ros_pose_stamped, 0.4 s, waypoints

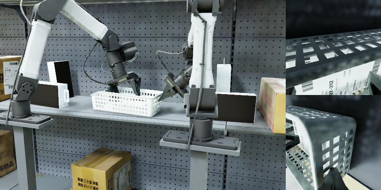R 256 -116 63, -4 73 -69, 1 -69 -73, 0. L 271 24 51, -1 -38 -93, -3 -93 38, 88. Camera -785 -437 305, 92 35 -21, 35 -94 0
right_pose: {position: {x: 0.2557, y: -0.1164, z: 0.0633}, orientation: {x: -0.918, y: -0.010, z: 0.015, w: 0.397}}
right_gripper: {position: 0.0000}
left_pose: {position: {x: 0.2713, y: 0.0242, z: 0.0507}, orientation: {x: 0.981, y: -0.017, z: -0.004, w: 0.192}}
left_gripper: {position: 0.0884}

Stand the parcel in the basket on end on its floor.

right_pose: {position: {x: 0.2554, y: -0.1162, z: 0.0633}, orientation: {x: -0.917, y: -0.009, z: 0.016, w: 0.398}}
left_pose: {position: {x: 0.2661, y: 0.0155, z: 0.0962}, orientation: {x: 0.958, y: -0.027, z: -0.016, w: 0.286}}
left_gripper: {position: 0.0882}
